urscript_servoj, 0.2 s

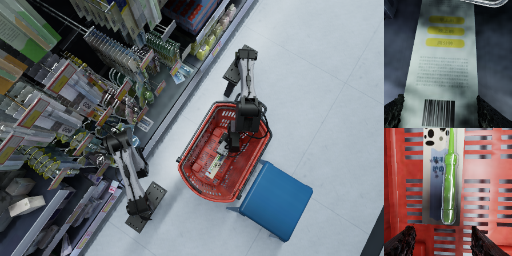R joints 120 168 69 29 5 29, -173 -66 123, -8 33 -94, 100 2 -8, 50. L joints -40 164 32 66 -39 -52, 248 330 208, 63 28 -72, 38 -92 -3, 58. Camera -89 173 1488, 11 -16 -98, -84 -55 0
servoj([2.0938, 2.9363, 1.1992, 0.4997, 0.0814, 0.5059]) # right
rq_move(120) # right
servoj([-0.6930, 2.8705, 0.5643, 1.1516, -0.6817, -0.9101]) # left
rq_move(98) # left

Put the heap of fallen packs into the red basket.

servoj([2.0841, 2.6139, 1.0121, 0.3806, 0.1274, 0.5965]) # right
servoj([-0.8586, 2.6985, 0.5011, 0.7966, -0.6765, -1.1962]) # left
rq_move(111) # left
